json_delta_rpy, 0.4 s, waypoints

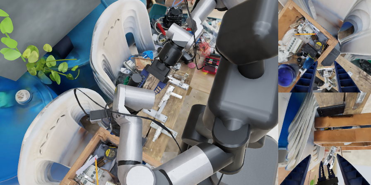R 321 26 280, 27 77 -58, -95 31 -3, 61. L 387 238 319, 28 22 -93, 51 -86 -6, 38. Camera 196 433 1295, 14 -36 -92, -94 -35 0

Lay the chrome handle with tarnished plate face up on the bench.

{"right": {"position": {"x": 4.4, "y": 18.7, "z": -3.2}, "rotation": {"roll": 2.6, "pitch": -0.7, "yaw": -0.4}}, "left": {"position": {"x": -6.1, "y": -22.2, "z": -9.9}, "rotation": {"roll": -1.6, "pitch": -2.3, "yaw": 11.4}, "grip": 0.00}}
